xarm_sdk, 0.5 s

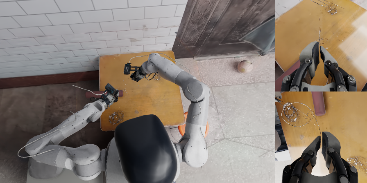R 496 10 241, -5 56 -82, 96 -20 -19, 1. L 411 120 230, 61 -64 -47, -72 -69 0, 1. Camera 55 3 1327, 30 -2 -95, -9 -100 -1
right.set_servo_cartesian([495.5, 9.9, 241.4, -166.8, -32.1, 71.1])
right.set_gripper_position(9)
left.set_servo_cartesian([411.4, 120.2, 229.6, 179.6, -62.2, -45.7])
left.set_gripper_position(5)

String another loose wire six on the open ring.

right.set_servo_cartesian([488.1, 18.2, 221.9, -166.9, -32.3, 71.1])
right.set_gripper_position(0)
left.set_servo_cartesian([411.3, 120.2, 229.7, 179.5, -62.2, -45.6])
left.set_gripper_position(0)
